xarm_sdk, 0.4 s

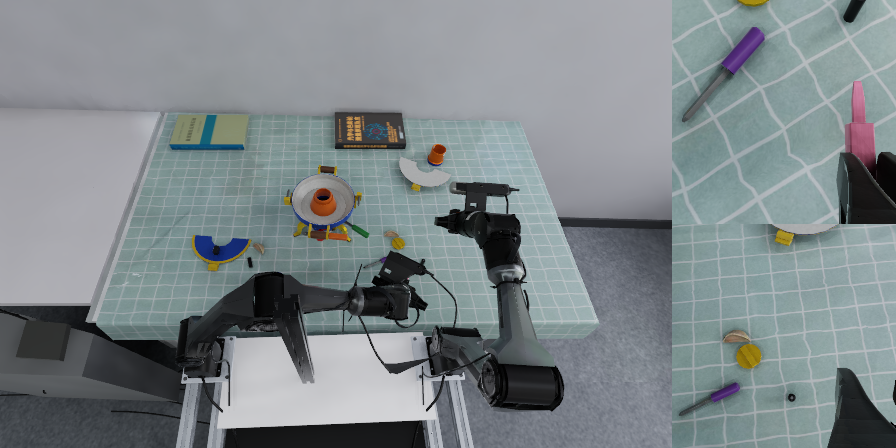R 261 -319 244, 59 -6 -81, -8 -100 1, 24. L 149 -198 76, 44 -25 -86, -51 -86 -1, 13. Camera -194 -8 968, 52 -2 -85, -1 -100 2
right.set_servo_cartesian([260.9, -319.2, 243.9, 179.0, -36.1, -4.2])
right.set_gripper_position(208)
left.set_servo_cartesian([148.5, -198.2, 75.5, -179.2, -30.5, -31.2])
left.set_gripper_position(112)

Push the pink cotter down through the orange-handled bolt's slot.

right.set_servo_cartesian([263.5, -321.1, 245.8, 178.5, -36.9, -4.4])
right.set_gripper_position(212)
left.set_servo_cartesian([184.2, -173.8, 117.6, -169.6, -33.4, -45.4])
left.set_gripper_position(0)
